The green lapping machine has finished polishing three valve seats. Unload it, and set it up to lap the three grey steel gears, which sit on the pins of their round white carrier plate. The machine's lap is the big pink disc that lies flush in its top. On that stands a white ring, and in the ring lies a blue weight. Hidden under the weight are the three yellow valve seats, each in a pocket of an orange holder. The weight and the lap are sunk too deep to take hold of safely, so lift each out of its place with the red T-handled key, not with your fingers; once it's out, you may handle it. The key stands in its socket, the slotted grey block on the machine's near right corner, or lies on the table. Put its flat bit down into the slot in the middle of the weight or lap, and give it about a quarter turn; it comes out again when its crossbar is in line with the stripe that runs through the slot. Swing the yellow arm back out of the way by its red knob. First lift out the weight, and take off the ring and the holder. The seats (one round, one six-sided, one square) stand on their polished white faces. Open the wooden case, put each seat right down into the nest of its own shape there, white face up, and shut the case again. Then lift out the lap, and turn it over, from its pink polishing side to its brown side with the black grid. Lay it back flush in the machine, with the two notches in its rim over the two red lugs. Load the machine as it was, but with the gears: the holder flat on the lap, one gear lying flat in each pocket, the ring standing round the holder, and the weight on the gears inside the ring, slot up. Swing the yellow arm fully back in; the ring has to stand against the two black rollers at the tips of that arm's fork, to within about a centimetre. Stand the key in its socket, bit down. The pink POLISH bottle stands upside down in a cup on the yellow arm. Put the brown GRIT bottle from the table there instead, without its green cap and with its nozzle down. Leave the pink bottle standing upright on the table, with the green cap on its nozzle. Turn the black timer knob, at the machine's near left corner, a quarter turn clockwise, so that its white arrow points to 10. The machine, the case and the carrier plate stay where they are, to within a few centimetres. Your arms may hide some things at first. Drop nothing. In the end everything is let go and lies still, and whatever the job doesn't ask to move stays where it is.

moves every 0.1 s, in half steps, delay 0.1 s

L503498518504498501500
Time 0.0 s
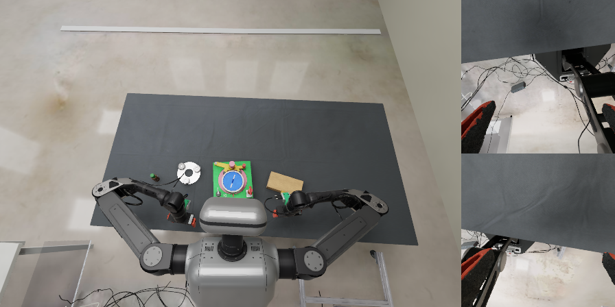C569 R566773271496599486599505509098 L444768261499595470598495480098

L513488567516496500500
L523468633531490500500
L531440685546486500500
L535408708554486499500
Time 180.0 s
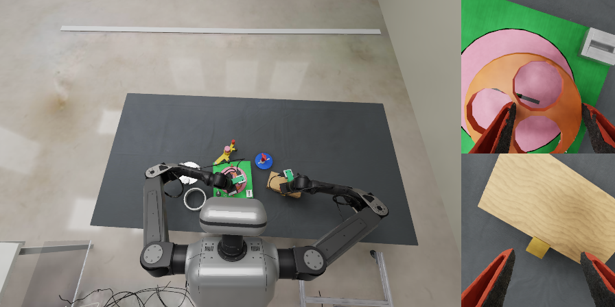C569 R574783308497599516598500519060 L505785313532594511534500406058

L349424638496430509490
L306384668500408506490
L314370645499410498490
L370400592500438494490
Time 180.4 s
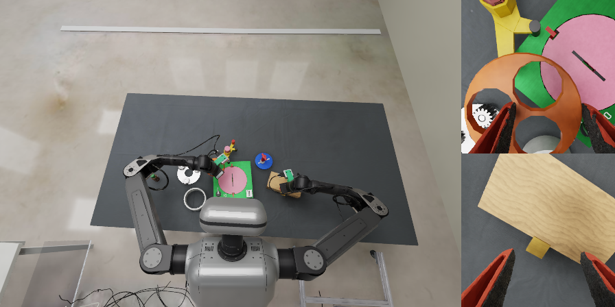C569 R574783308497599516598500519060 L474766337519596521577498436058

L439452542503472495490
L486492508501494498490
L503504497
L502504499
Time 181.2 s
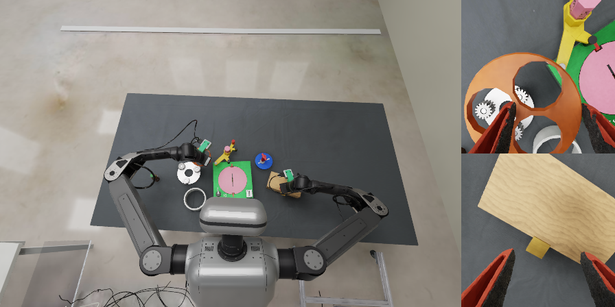C569 R574783308497599516598500519060 L466760342518595524584497446058

L479520520499488496490
L416578565500458492490
L314652600502424493490
L339622564499442498490
L289638534498440507490
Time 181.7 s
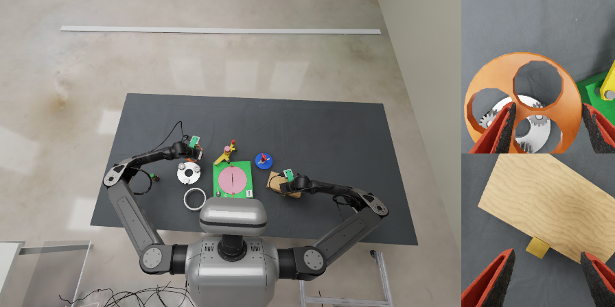C569 R574783308497599516598500519060 L443781355513595530597494478058

L264640524505438511490
L309614501499454513490
L361572479497472511490
L453516503503490503490
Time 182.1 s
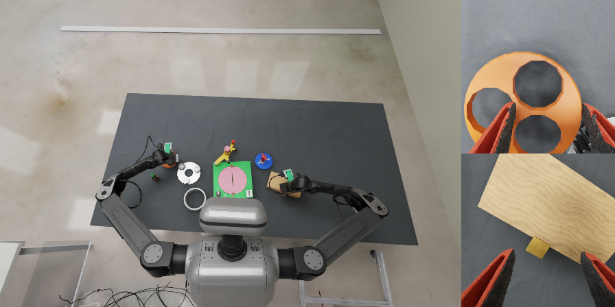C569 R574783308497599516598500519060 L413800357499594533600499505058

L479508500
L493502498
L494500500
L494500500
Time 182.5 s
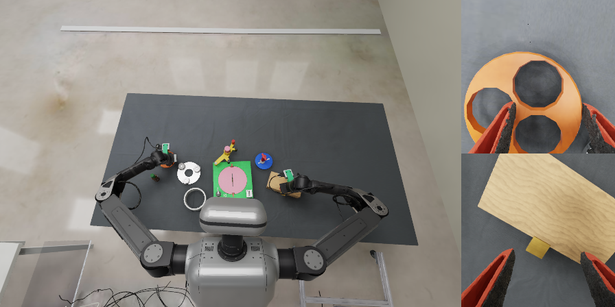C569 R574783308497599516598500519060 L410801357498594534600500507058

L494500500
L494500502
L496500501
hold
L499512498
L499524498
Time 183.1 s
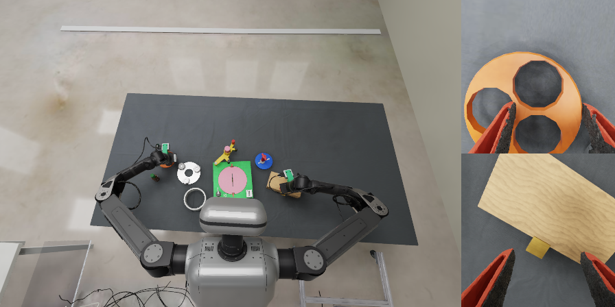C569 R574783308497599516598500519060 L409801357497594534600500508058

L501532498
L505528496
L508516500
L511510503
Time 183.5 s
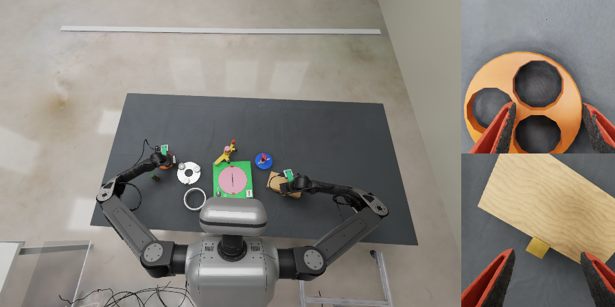C569 R574783308497599516598500519060 L407806356496594533600501509058

L511506503500502500514
L511504503500502500514
L511502503499502498512
L509502502
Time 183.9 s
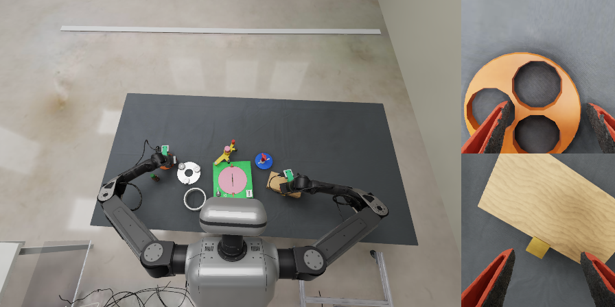C569 R574783308497599516598500519060 L407807356496594534600501509070

L509500502
L509500502
L509502502
L506490500
L502476499
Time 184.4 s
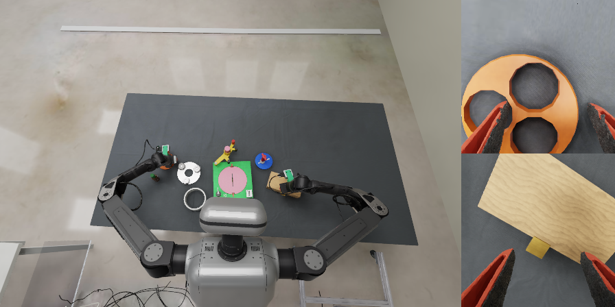C569 R574783308497599516598500519060 L408807357497594534600500508071

L498474499
L494472500
L489472497
L489470499
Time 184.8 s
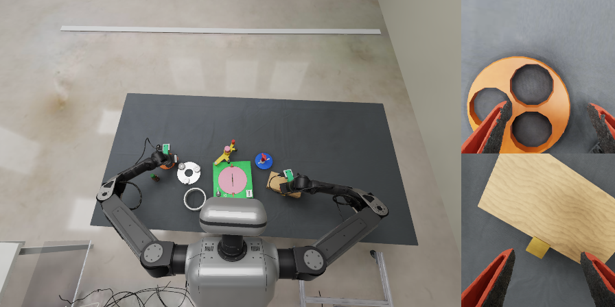C569 R574783308497599516598500519060 L410803357498594534600499507071

L491468498501498502479
L493468496501500502479
L493470498501500502487
L491480498
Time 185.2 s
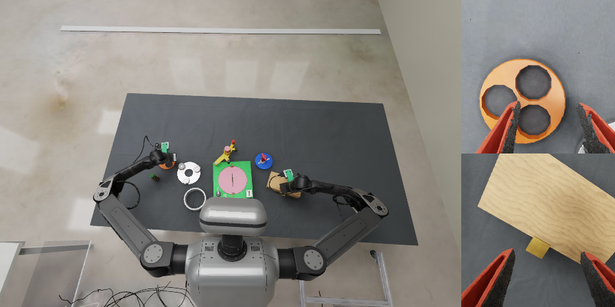C569 R574783308497599516598500519060 L410797357498594534600500507050

L491492496
L493498496
L493498496
L493500496
L493500496
L493498498
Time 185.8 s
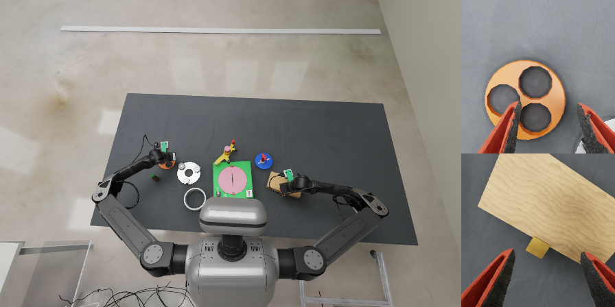C569 R574783308497599516598500519060 L409796357497594534600501507050

L495498497
L499498498
L500500500
hold
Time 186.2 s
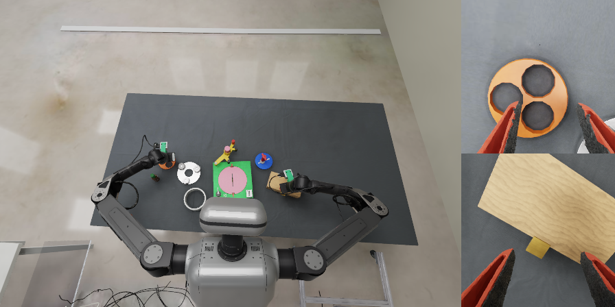C569 R574783308497599516598500519060 L409796357497594534600501507050

hold
R496500507
R490502530498496501500
R477504560498490501500
R459504592500484500500
R438500611502480501500
R422494622502478501500
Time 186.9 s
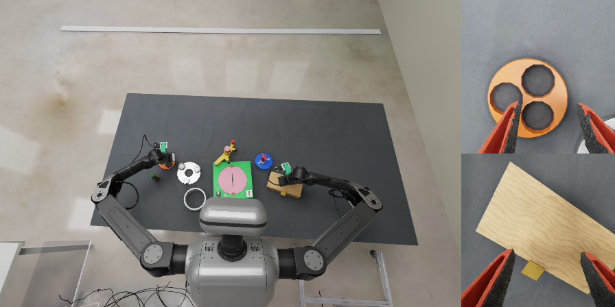C569 R571784322498599514596498526060 L409796357497594534600501507050

R412486622501478502500
R406480618501478504500
R403476606503478503500
R410474587503482503500
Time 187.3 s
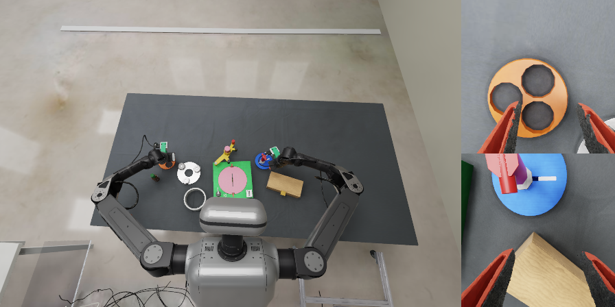C569 R559782344495599514592499539060 L409796357497594534600501507050

R423476565503486503500
R445482540503490503500
R467492517501494502500
R485498504
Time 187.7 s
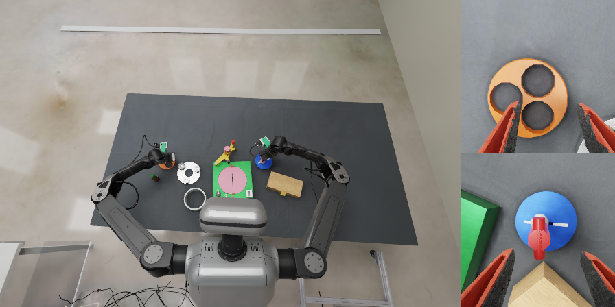C569 R549779353493599514589500545060 L409796357497594534600501507050

R492500502
R494500502
R494500502
R496498499
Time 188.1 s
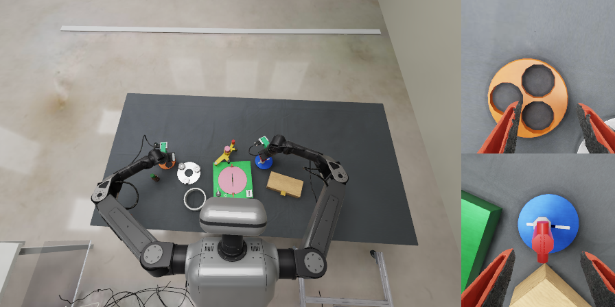C569 R549779353493599514589500545060 L409796357497594534600501507050

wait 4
R500500500500504500500
R500502500500512500500
R500502500500524500500
R500504500498534499500
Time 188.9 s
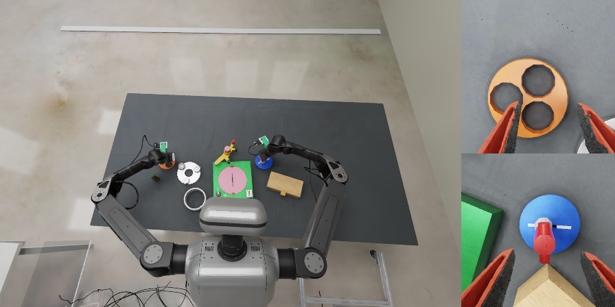C569 R548779353493599515593501537060 L409796357497594534600501507050

R500504500498542499500
R498504501499548498500
R500504500499550498500
R500504500499548498500
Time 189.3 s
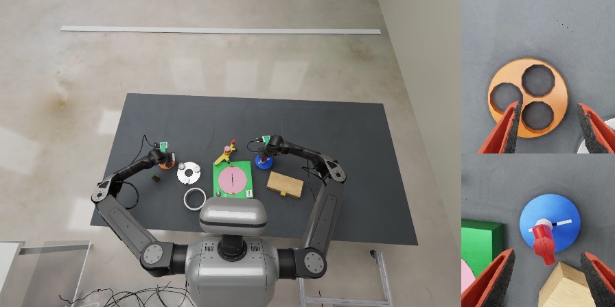C569 R548779353497599515600501509060 L409796357497594534600501507050

R500504500501544498500
R501504502501538498500
R500504500501528498500
R502504499501518498500
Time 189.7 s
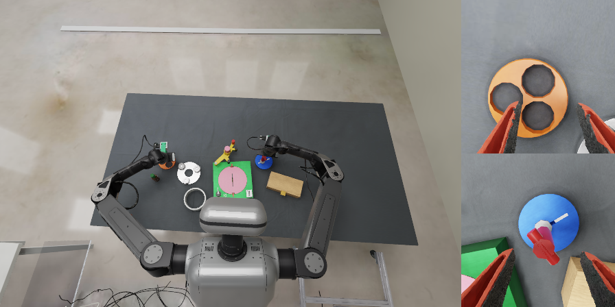C569 R548779354503599516597501477060 L409796357497594534600501507050

R502504499499508498500
R502504499
R501504498
R503504497
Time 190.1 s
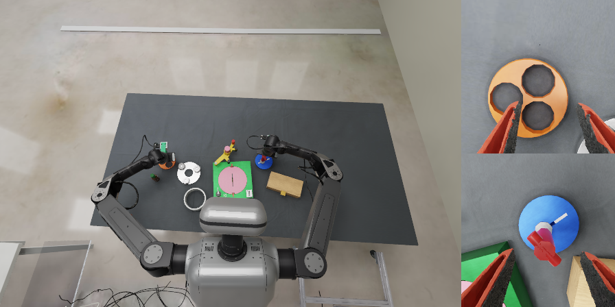C569 R548779354504599517597501474060 L409796357497594534600501507050

R503504497
R501504498
hold
hold
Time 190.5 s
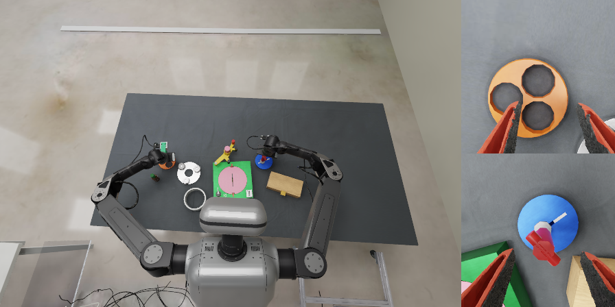C569 R548779354504599516596500474060 L409796357497594534600501507050

hold
hold
R498510499500502500484
R495516497500504500484
R493522498500504500491
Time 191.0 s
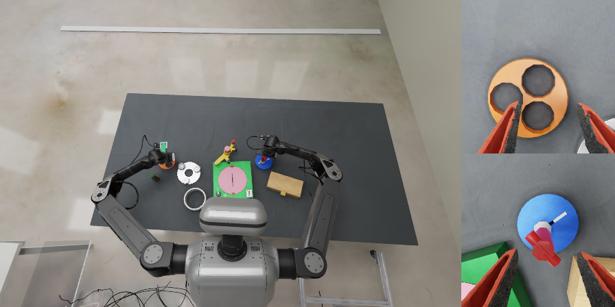C569 R548780354505599516596500472045 L409796357497594534600501507050

R493520498
R493518498501502502500
R496516499
R498516501
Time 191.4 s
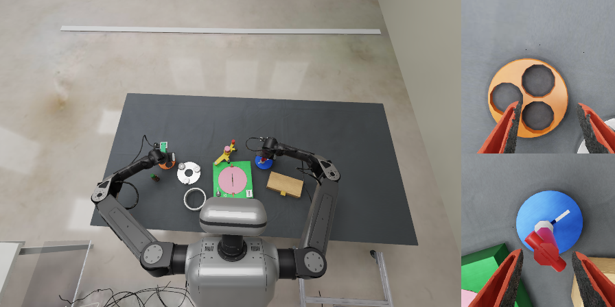C569 R547784353505599516596500471045 L409796357497594534600501507050

R499514502
R498512501
R499510502
R499510502
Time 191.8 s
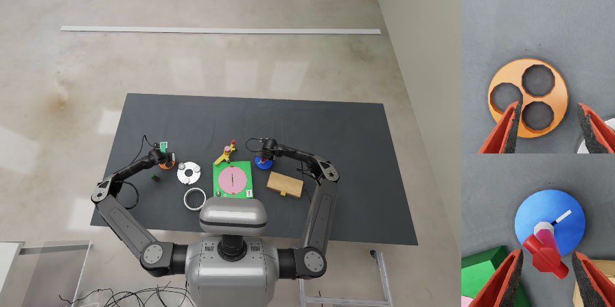C569 R547786353505599516595500470045 L409796357497594534600501507050

R499508502
R496508501
R497508503
R497506503
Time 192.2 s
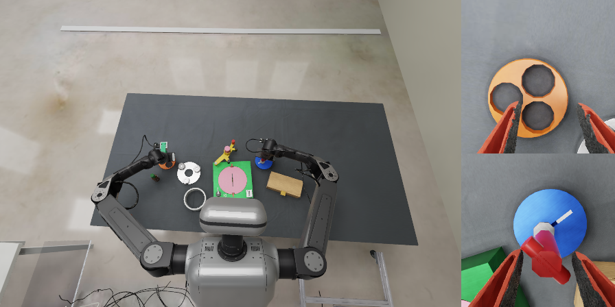C569 R547787353505599516595500470045 L409796357497594534600501507050

R499506502
R499506502
R499506502
R499506502
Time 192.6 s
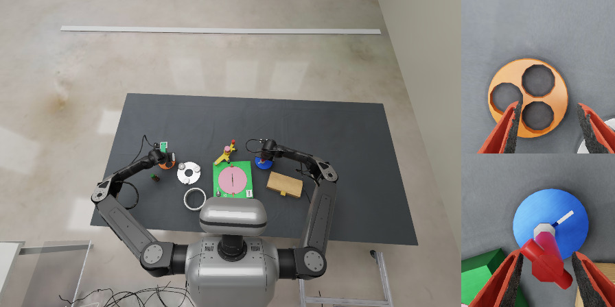C569 R547788353505599516595500470045 L409796357497594534600501507050

R499506502
R499506502
R499506502
R499504502
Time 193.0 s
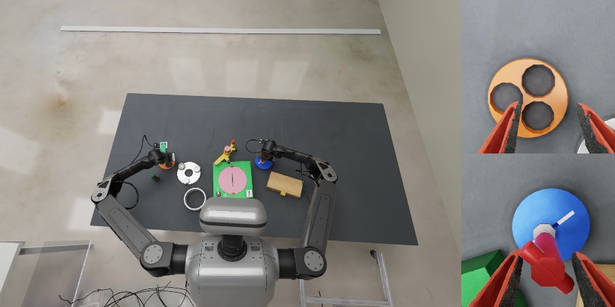C569 R547789353505599516595500469045 L409796357497594534600501507050

R499504502
R499504502
R499504502
R499504502
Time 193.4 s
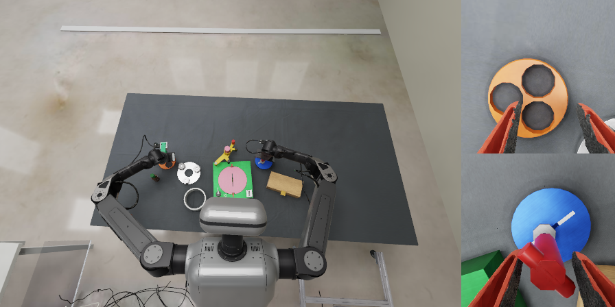C569 R547790353505599515595500469045 L409796357497594534600501507050

R499502502500498500460
R499500502500498500460
R497500503500500500470
R499500502500500500471
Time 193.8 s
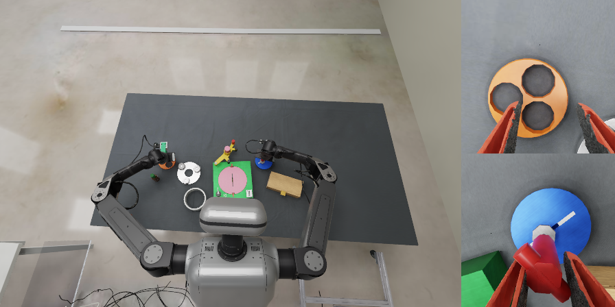C569 R547791353505599515595500470030 L409796357497594534600501507050

R499500502500500500471
R499500502501500502471
R498500501
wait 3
R498500501502500499517
R500500500500500500517
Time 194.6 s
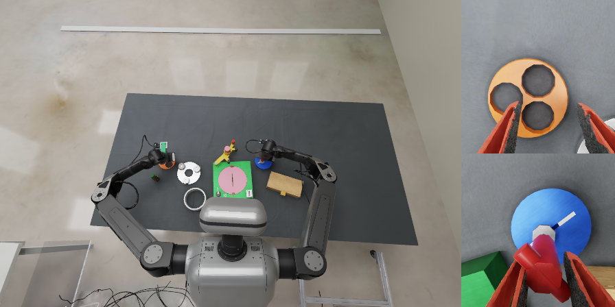C569 R547791353505599516595500470030 L409796357497594534600501507050

R502500499500498500515
hold
hold
hold
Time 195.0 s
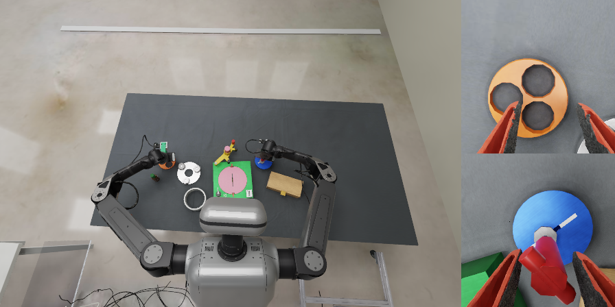C569 R547791354504599516595501470046 L409796357497594534600501507050

hold
R502500499499486498500
R504500499499472498500
R501500498500466500500
R503500497499466502500
R506500498499468502500
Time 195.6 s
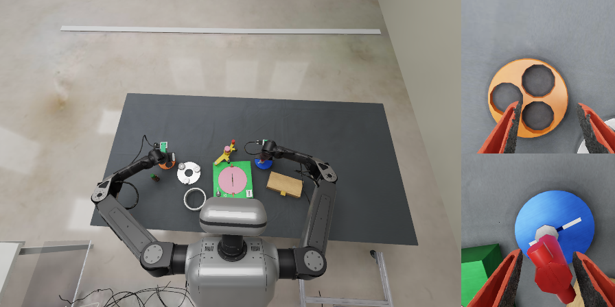C569 R546790353502599516600500490046 L409796357497594534600501507050

R508500500500470500500
R507498502502468499500
R508496506502468499500
R505496505500468500500
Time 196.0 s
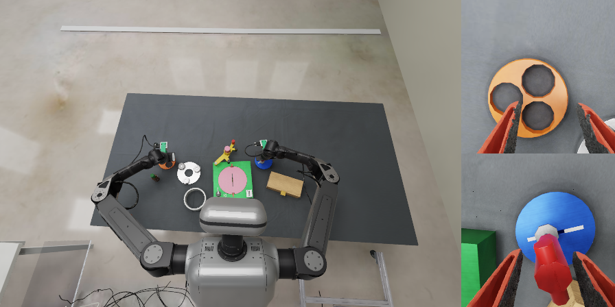C569 R546791353497599516598500518046 L409796357497594534600501507050

R505496505500468500500
R505498505501470502500
R508498506501470502500
R510498506500484500500
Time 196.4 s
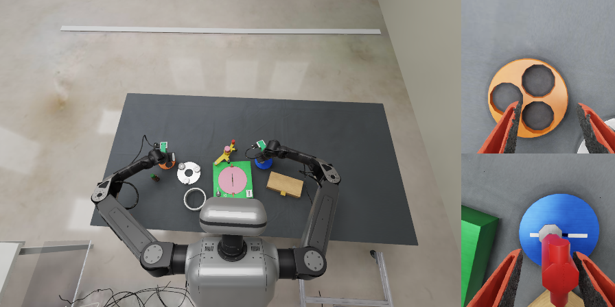C569 R546791352493599514592500540046 L409796357497594534600501507050

R508498506
R505498505502502499460
R505498503502502499460
R505498503500500500468
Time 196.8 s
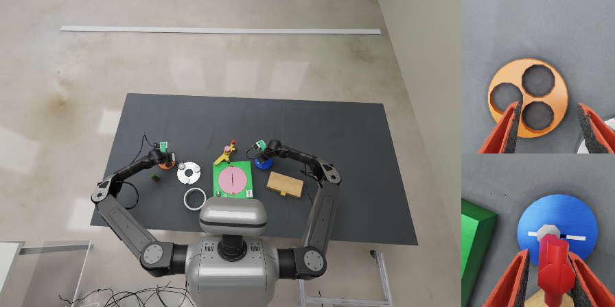C569 R547791353493599514590500544027 L409796357497594534600501507050

R501496502501500502479
R501498502500502500479
R502498501500500500479
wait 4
R502498501502486499490
R503498503502472499490
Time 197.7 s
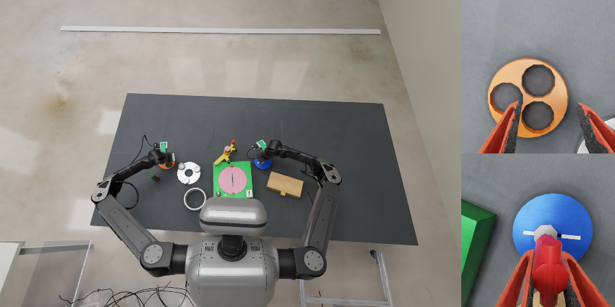C569 R547791353492599514588500547022 L409796357497594534600501507050

R505498505500466500490
R505498505500466500490
R505498505500468500490
R505498505502468499490
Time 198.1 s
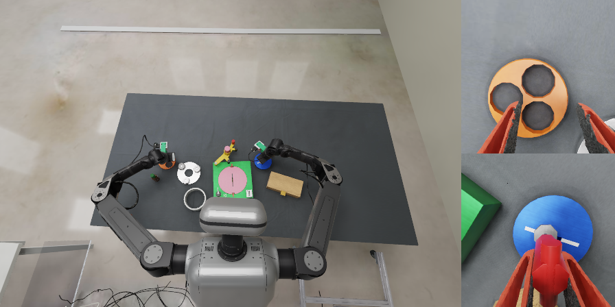C569 R547791353489599511575501566022 L409796357497594534600501507050

R505498505502468499490
R507498504502466499490
R505498505500466500490
R502498506500466500490
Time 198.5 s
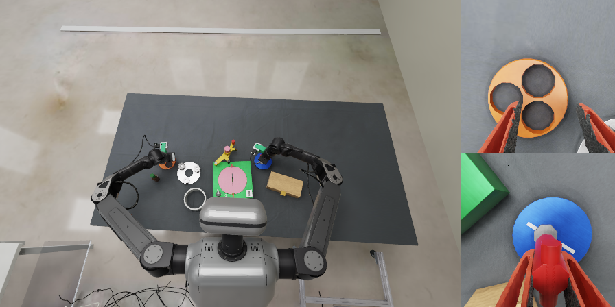C569 R548791353486599508553501585022 L409796357497594534600501507050

R502498506502466499490
R500498506502466499490
R499498504500466500490
R502498506500466500490
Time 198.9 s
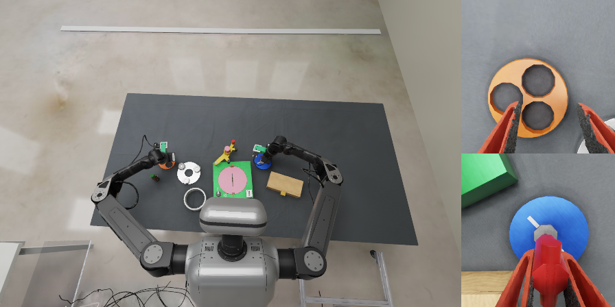C569 R549791354484599505531501595022 L409796357497594534600501507050

R499498504500466500490
R497498505500466500490
R497498503500464500490
R497498503502464499490
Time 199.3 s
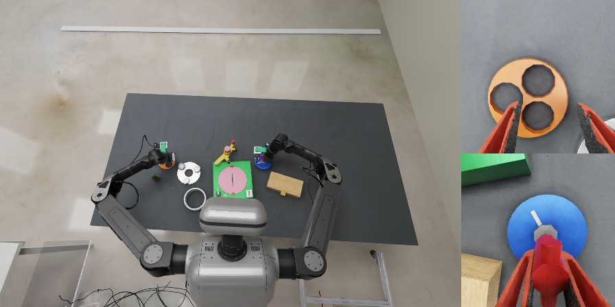C569 R550791354482598500506501600022 L409796357497594534600501507050

R495498504502466499490
R495498504500466500490
R495498504499464498490
R495498504499464498490
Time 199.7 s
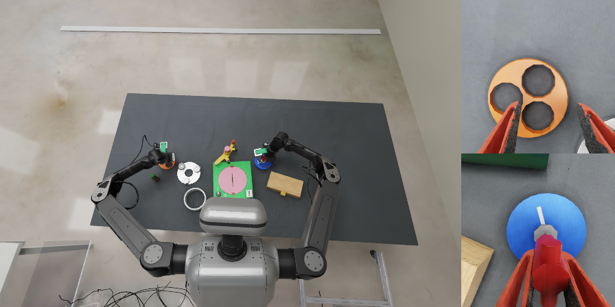C569 R551791355483598497482500598022 L409796357497594534600501507050

R492498502500464500490
R494498502500466500490
R494500502500480500490
R492500500500494500490
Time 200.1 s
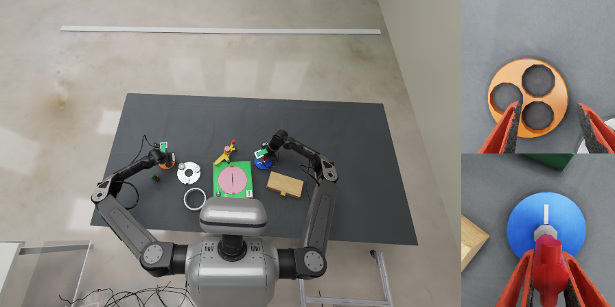C569 R551791355484598493462500592022 L409796357497594534600501507050

R494500500
R494500500
R494500500
R494500500
R494500500
hold
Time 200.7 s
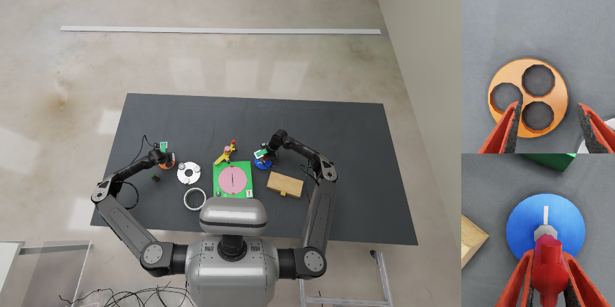C569 R550791356484598493461500592022 L409796357497594534600501507050

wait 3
R502500501
R507500502
R509500502
R509500502
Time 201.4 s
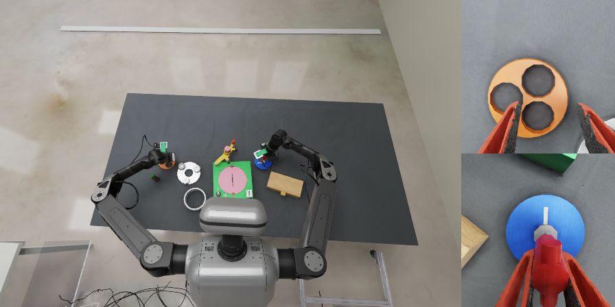C569 R550791355484598493461500592022 L409796357497594534600501507050

R507500502
R507500502
R504498501
R501496498
